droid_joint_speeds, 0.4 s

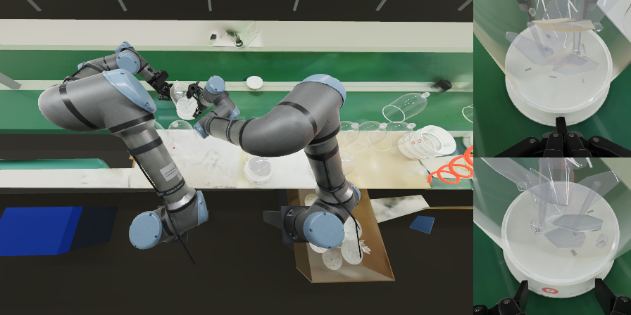R joints -43 -135 -86 -19 100 -16, 626 228 24, 22 47 -85, 91 -42 0, 76. L joints -66 -137 -66 -92 70 143, 691 369 33, -22 -48 -85, -91 42 0, 0. Camera 71 -1 755, 33 0 -94, 0 -100 1

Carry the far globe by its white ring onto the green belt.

[0.00, -0.01, -0.01, 0.02, 0.00, 0.00, 0.14, 0.00, -0.01, 0.00, 0.01, 0.00, 0.00, 1.00]
